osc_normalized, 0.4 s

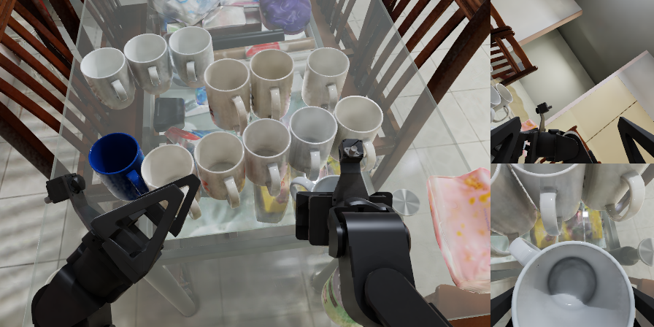R 563 -94 71, 59 -1 -81, -1 -100 0, 83. L 506 108 241, 57 -72 40, -58 0 82, 100. Camera 333 31 578, 52 2 -85, 1 -100 -2

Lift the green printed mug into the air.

[-0.011, -0.002, -0.007, 0.000, -0.005, 0.000, -1.00, 0.000, 0.000, 0.000, 0.000, 0.000, 0.000, -1.00]
